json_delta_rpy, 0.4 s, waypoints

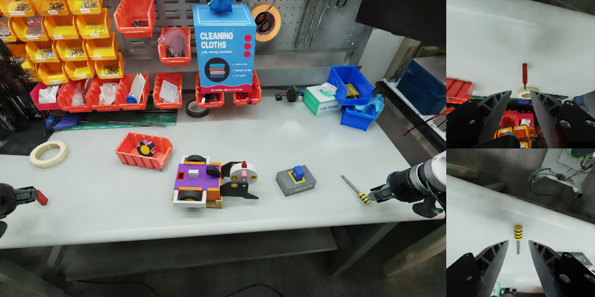R 437 -461 60, 36 9 -93, -26 97 0, 35. L 520 497 104, 68 7 -73, -10 100 1, 31. Camera 96 17 658, 68 -8 -73, -12 -99 0

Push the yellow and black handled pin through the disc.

{"right": {"position": {"x": 0.1, "y": -0.1, "z": 0.1}, "rotation": {"roll": 0.0, "pitch": 0.0, "yaw": -0.1}, "grip": 0.43}, "left": {"position": {"x": 0.6, "y": 8.6, "z": -10.3}, "rotation": {"roll": 0.0, "pitch": -0.5, "yaw": 0.5}}}
